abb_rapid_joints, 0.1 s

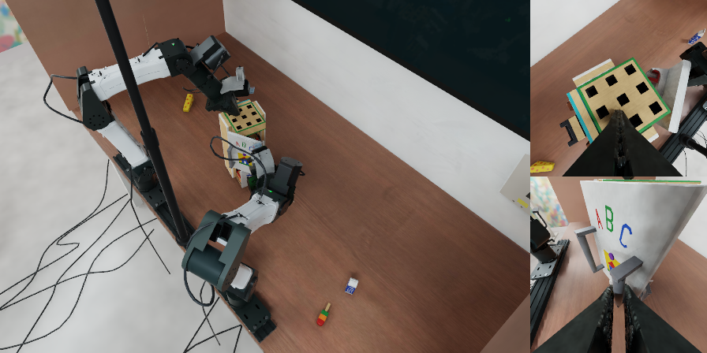R joints 20 71 34 0 -50 -30, 249 -20 182, 22 89 -39, 97 -24 1, 11. L joints -16 77 82 -65 16 23, 294 116 286, 41 -40 -82, -70 -71 0, 0. Camera -168 -549 1070, 38 44 -81, 76 -65 0
T_ROB_R: MoveAbsJ [20.0,71.0,34.2,-0.4,-50.3,-30.3], vmax, fine, tool0;
T_ROB_R: g_MoveTo 10.8;
T_ROB_L: MoveAbsJ [-16.2,77.0,82.5,-64.5,15.7,23.4], vmax, fine, tool0;
T_ROB_L: g_MoveTo 0.0;

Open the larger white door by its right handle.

T_ROB_R: MoveAbsJ [22.6,66.6,31.5,0.1,-48.6,-28.1], vmax, fine, tool0;
T_ROB_R: g_MoveTo 0.0;
T_ROB_L: MoveAbsJ [-16.2,78.7,80.1,-66.2,13.4,23.5], vmax, fine, tool0;
